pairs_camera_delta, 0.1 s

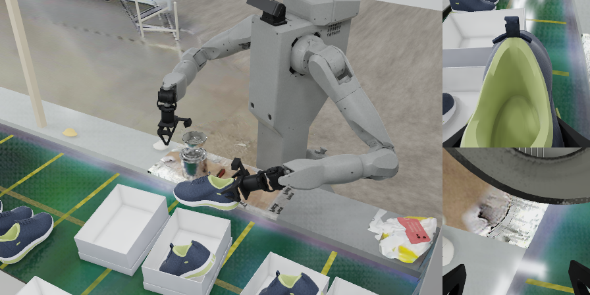R -236 -44 2155, -2 84 54, -16 53 -83, 89. L 16 151 1749, -85 22 48, 32 -52 79, 64. Camera 1351, 0 -83 -56

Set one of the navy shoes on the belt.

R: position x=+0 y=+0 z=+0 grip=-1 | L: position x=+0 y=-14 z=+22 rotation rx=-0.2 ry=-1.5 rz=+1.7 grip=-41
